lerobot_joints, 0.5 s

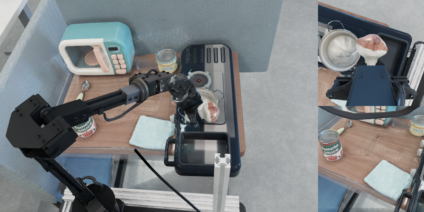R joints -41 -2 28 -12 48 38, 221 -224 137, 8 -32 -94, -96 -29 1, 14. Camera -205 -248 744, 59 15 -79, 8 -99 -13
{"j1.pos": -41.4, "j2.pos": -2.2, "j3.pos": 28.0, "j4.pos": -12.4, "j5.pos": 48.2, "j6.pos": 38.4, "grip.pos": 28}

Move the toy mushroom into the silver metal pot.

{"j1.pos": -37.3, "j2.pos": 5.2, "j3.pos": 17.6, "j4.pos": -6.2, "j5.pos": 53.7, "j6.pos": 28.3, "grip.pos": 14}
